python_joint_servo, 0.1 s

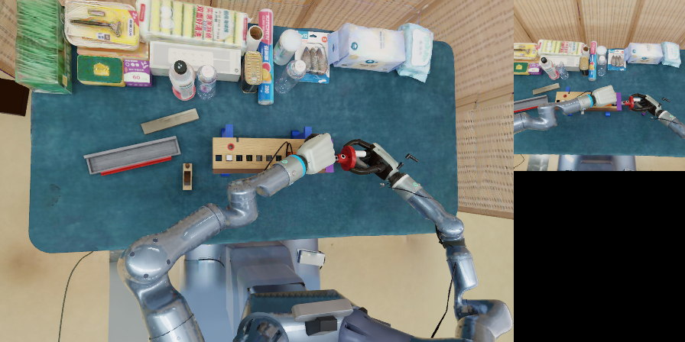R joints 9 -103 79 -76 102 33 -152, 419 -191 145, 13 98 18, 88 -3 -47, 71, tips -23 84 131, -36 141 143, -40 78 98, -55 78 85, -68 79 71. L joints -66 -88 -36 -82 -52 -1 -195, 421 -57 157, 1 -7 -100, 30 -95 7, 0, tips -9 101 104, 11 106 141, 17 79 86, 33 80 75, 51 81 71. Camera 352 246 948, 4 -20 -98, -1 -98 20
right.servo_j([0.148, -1.800, 1.375, -1.329, 1.780, 0.571, -2.650])
right.gripper.move(0.071)
right.move_thumb(-0.023, 0.084, 0.131)
right.move_index(-0.036, 0.141, 0.143)
right.move_middle(-0.040, 0.078, 0.098)
right.move_ring(-0.055, 0.078, 0.085)
right.move_little(-0.068, 0.079, 0.071)
left.servo_j([-1.152, -1.529, -0.621, -1.426, -0.899, -0.025, -3.402])
left.gripper.move(0.000)
left.move_thumb(-0.009, 0.101, 0.104)
left.move_index(0.011, 0.106, 0.141)
left.move_middle(0.017, 0.079, 0.086)
left.move_ring(0.033, 0.080, 0.075)
left.move_little(0.051, 0.081, 0.071)

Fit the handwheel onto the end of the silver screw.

right.servo_j([0.148, -1.810, 1.377, -1.323, 1.782, 0.569, -2.660])
right.gripper.move(0.025)
right.move_thumb(-0.023, 0.084, 0.132)
left.servo_j([-1.154, -1.529, -0.614, -1.427, -0.902, -0.010, -3.404])
left.move_thumb(-0.008, 0.101, 0.104)
left.move_little(0.051, 0.081, 0.070)
